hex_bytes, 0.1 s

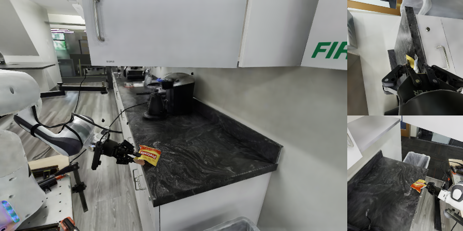R -163 481 669, 94 34 -8, -33 94 11, 35. Camera 707, 1 36 93, 100 -2 0

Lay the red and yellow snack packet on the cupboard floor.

7FB7977DA800800800BB0
